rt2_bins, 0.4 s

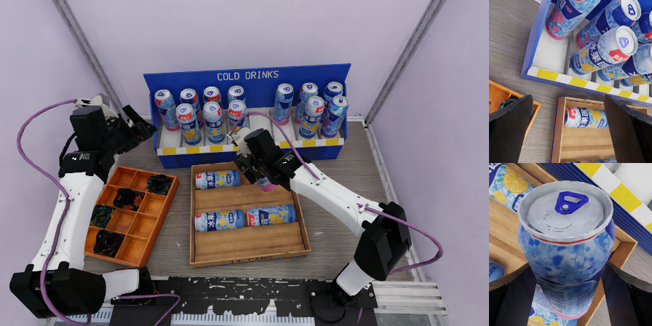R 358 -42 200, 65 32 -69, 63 -74 25, 65. L 398 310 318, 90 -2 -44, 20 -87 45, 79. Camera -95 -21 892, 56 2 -83, 1 -100 -2

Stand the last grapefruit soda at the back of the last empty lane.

0 170 68 140 188 92 70 186 128 128 128 128 128 128 30
